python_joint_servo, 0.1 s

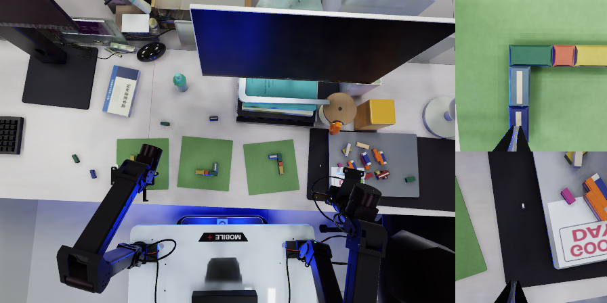R joints -15 56 51 -59 -2 -1, 226 -355 142, 41 -8 -91, -21 -98 -1, 0. L joints -15 94 61 -58 -16 -107, 277 272 36, 0 25 -97, 100 2 1, 0. Camera 273 4 958, 9 -3 -100, -1 -100 3
right.servo_j([-0.256, 0.972, 0.892, -1.022, -0.034, -0.019])
right.gripper.move(0.000)
left.servo_j([-0.269, 1.645, 1.073, -1.004, -0.272, -1.873])
left.gripper.move(0.000)

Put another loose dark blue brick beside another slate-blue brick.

left.servo_j([-0.224, 1.611, 1.111, -1.070, -0.292, -1.860])
left.gripper.move(0.041)
